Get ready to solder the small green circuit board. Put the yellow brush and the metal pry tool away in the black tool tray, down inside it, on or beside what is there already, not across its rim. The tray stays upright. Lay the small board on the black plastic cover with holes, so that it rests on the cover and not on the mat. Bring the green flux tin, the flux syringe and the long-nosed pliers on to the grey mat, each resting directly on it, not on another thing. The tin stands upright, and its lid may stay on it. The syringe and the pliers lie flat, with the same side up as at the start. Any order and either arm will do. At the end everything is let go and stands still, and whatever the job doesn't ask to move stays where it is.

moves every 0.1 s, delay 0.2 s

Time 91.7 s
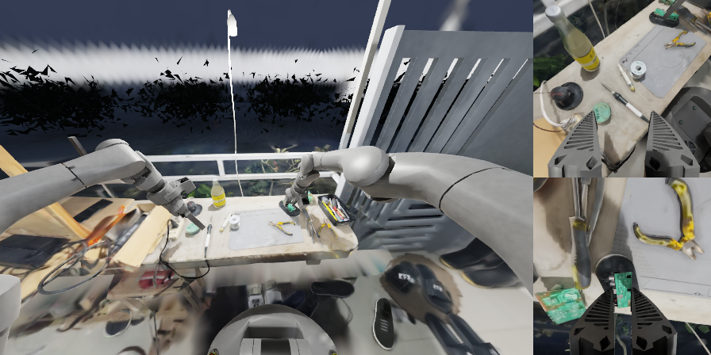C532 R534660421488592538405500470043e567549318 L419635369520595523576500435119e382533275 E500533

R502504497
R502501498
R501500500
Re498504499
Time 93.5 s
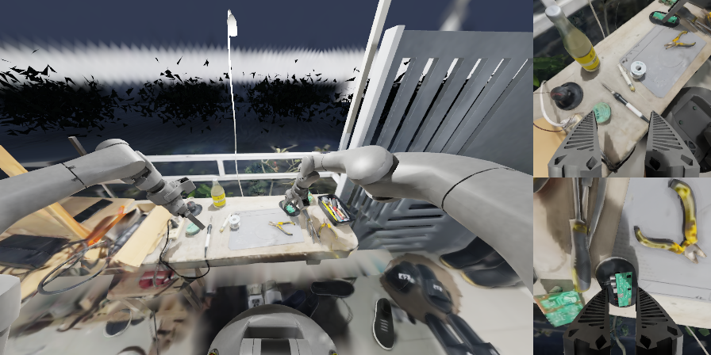C532 R535661419488592537405501469062e569548319 L419636369519595522576500435119e383534277 E500533

R505454497 L473516522488490509490
R514459482497509501511 L473514528488489509488
R521468468493517502511 L471512532489488509493
R528479456491519502515 L485503524495493506500
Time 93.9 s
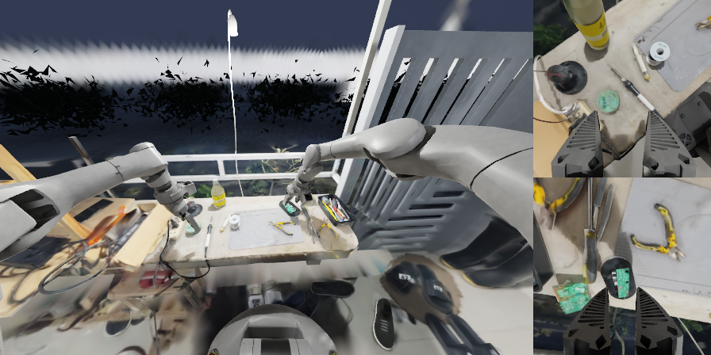C532 R537648414490593535404500473067e579533319 L406647373505600505585498447104e393535295 E500533

R530485452491519501511 L499495516e518490517
R530487452492519501516 L500497505e506491505
R531489452492519501512e540488480 L507497502
R532490451492520501516e539492478 L507499500
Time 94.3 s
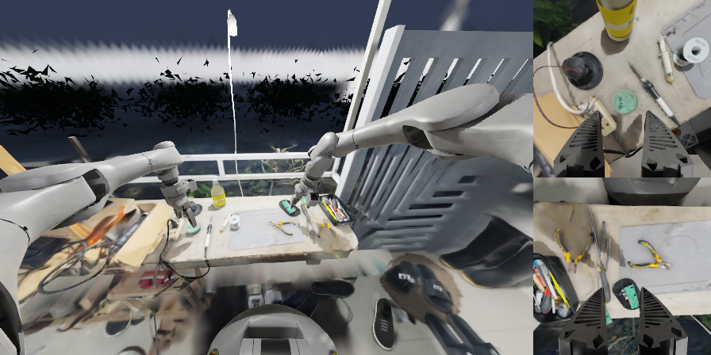C532 R547642394496597524400496501085e593522314 L401648379497600500587502452100e404533307 E500533

R530491450491520502511 L507501498
R531491450491520501515 L505501498
R530490451492520501511 L503501498
R529490451492520501516
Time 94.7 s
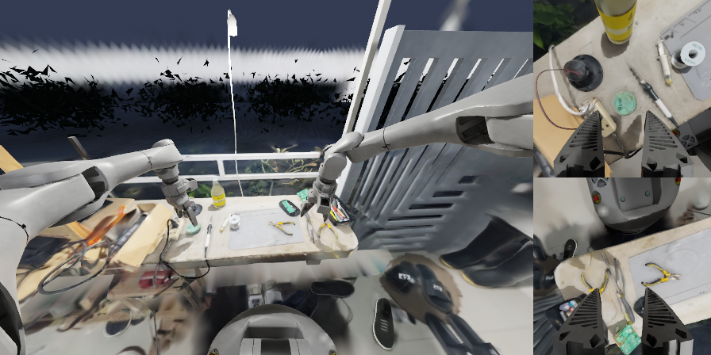C532 R558640375500599512403497525101e605518306 L402648380499600501588502452100e404532307 E500533

R529490450491520501512 Le503493503
R518493472495512501506e520503479 Le503493503
R505496494500504501500e509505490 L498494505
hold
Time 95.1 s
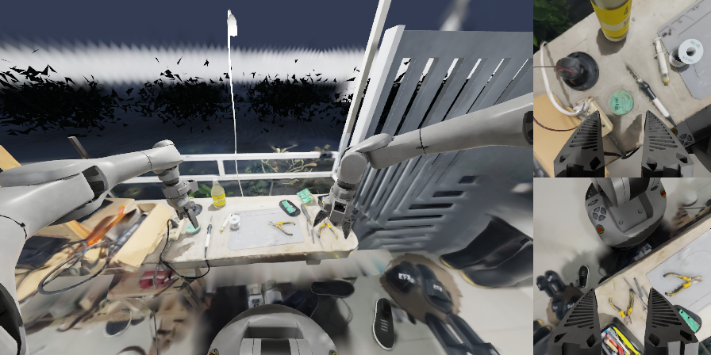C532 R569637355501600500413501549117e616515296 L403649379500600500588500452100e404531307 E500533

R501501498 L497502498
L497502499
hold
L502500500
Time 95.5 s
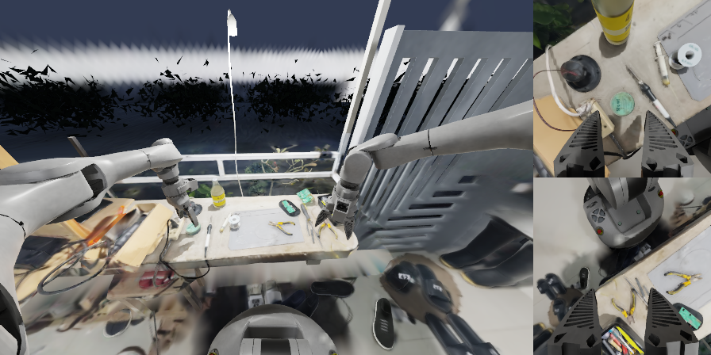C532 R569636354500600500414500551117e618516294 L402648379499600500588501452100e404530307 E500533

L504500500
L502500500
hold
hold
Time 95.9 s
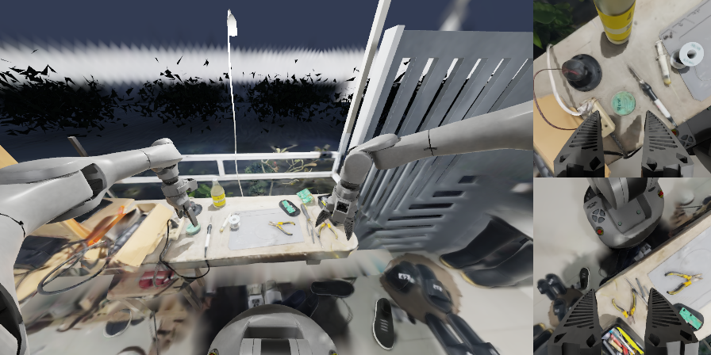C532 R569636354500600500414500551117e618516294 L402648379499600500588501452100e405530308 E500533

L503512502
L505524505
L507532503
L507534502
L505527500
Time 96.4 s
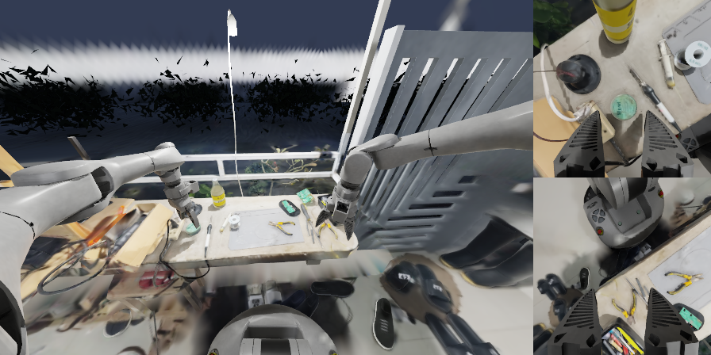C532 R570636354500600500414500551117e618516294 L403654381499600501588501452100e407533309 E500533

L503519498
L501512499
L501508499e507501504
L501504499499500499494e506499504
